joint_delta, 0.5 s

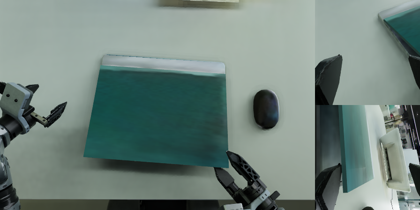R joints 32 -81 36 -35 -38 -1 -44, 143 -134 104, 77 60 -23, 37 -13 92, 80. L joints -5 49 28 -10 -16 45 -56, 294 269 95, 71 -42 -57, -50 -87 3, 79. Camera 144 10 702, 21 0 -98, 1 -100 0

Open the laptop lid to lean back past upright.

R530522339371587566417499 L500500500500500500500501
